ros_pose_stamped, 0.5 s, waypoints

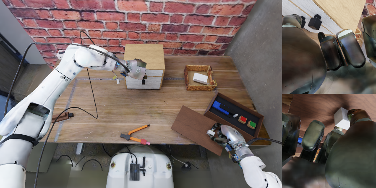R 362 -379 85, 38 52 -77, -85 52 -7, 18, tips 43 -146 237, 44 -173 238, 32 -140 150, 53 -143 143, 67 -149 120. L 649 25 232, 57 -1 -82, -2 -100 0, 42, tips -9 140 240, -8 193 238, 4 149 142, 22 154 133, 41 162 118. Camera 148 3 833, 52 0 -85, 1 -100 0
right_pose: {position: {x: 0.3618, y: -0.3793, z: 0.0854}, orientation: {x: -0.470, y: 0.815, z: 0.137, w: 0.310}}
right_gripper: {position: 0.0179}
right_thumb: {thumb_x: 0.0429, thumb_y: -0.1462, thumb_z: 0.2374}
right_index: {index_x: 0.0437, index_y: -0.1733, index_z: 0.2376}
right_middle: {middle_x: 0.0316, middle_y: -0.1400, middle_z: 0.1497}
right_ring: {ring_x: 0.0532, ring_y: -0.1435, ring_z: 0.1426}
right_little: {little_x: 0.0670, little_y: -0.1491, little_z: 0.1197}
left_pose: {position: {x: 0.6485, y: 0.0246, z: 0.2317}, orientation: {x: 0.955, y: -0.007, z: 0.298, w: 0.004}}
left_gripper: {position: 0.0417}
left_thumb: {thumb_x: -0.0092, thumb_y: 0.1405, thumb_z: 0.2398}
left_index: {index_x: -0.0083, index_y: 0.1930, index_z: 0.2379}
left_middle: {middle_x: 0.0040, middle_y: 0.1494, middle_z: 0.1422}
left_ring: {ring_x: 0.0221, ring_y: 0.1536, ring_z: 0.1326}
left_little: {little_x: 0.0410, little_y: 0.1617, little_z: 0.1177}

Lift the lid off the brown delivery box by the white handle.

right_pose: {position: {x: 0.4214, y: -0.3026, z: 0.0360}, orientation: {x: -0.415, y: 0.841, z: 0.154, w: 0.311}}
right_gripper: {position: 0.0000}
left_pose: {position: {x: 0.6485, y: 0.0246, z: 0.2317}, orientation: {x: 0.954, y: -0.008, z: 0.299, w: 0.004}}
left_gripper: {position: 0.0448}
left_thumb: {thumb_x: -0.0089, thumb_y: 0.1413, thumb_z: 0.2395}
left_index: {index_x: -0.0083, index_y: 0.1929, index_z: 0.2378}
